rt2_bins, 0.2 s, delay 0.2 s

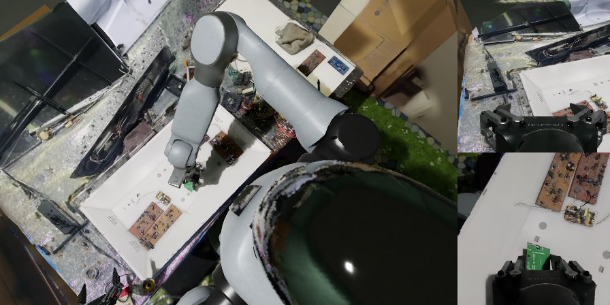R 289 65 60, -10 24 -96, 94 34 -1, 40. L 292 459 223, 74 -31 -60, -38 -93 1, 102. Camera 101 35 1076, 14 -17 -97, -78 -63 0

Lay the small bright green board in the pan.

0 128 127 123 128 128 128 173 128 128 128 128 128 128 0
